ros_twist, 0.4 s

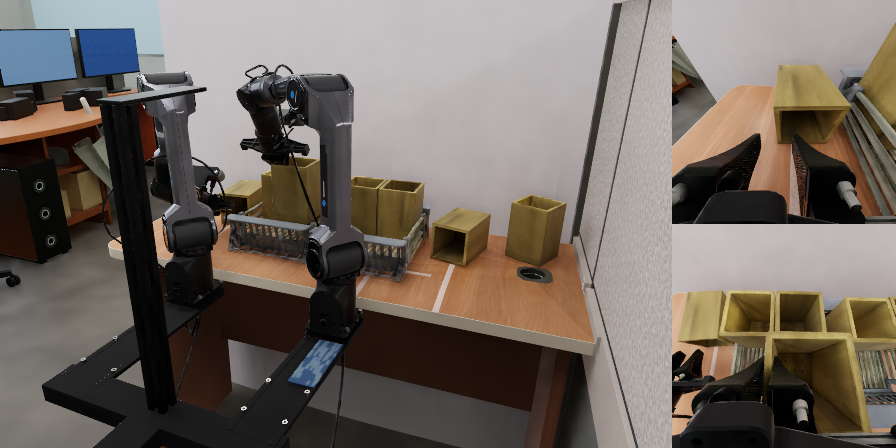R 293 100 194, 52 0 -85, 0 -100 1, 7. L 312 317 60, 87 10 -48, 11 -99 0, 38. Camera -770 -462 515, 87 35 -36, 37 -93 0

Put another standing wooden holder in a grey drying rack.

right_twist: {linear: {x: -0.002, y: -0.006, z: -0.062}, angular: {x: 0.00, y: 0.00, z: 0.00}}
right_gripper: {position: 0.000}
left_twist: {linear: {x: 0.000, y: 0.000, z: 0.000}, angular: {x: 0.00, y: 0.00, z: 0.00}}
left_gripper: {position: 0.038}
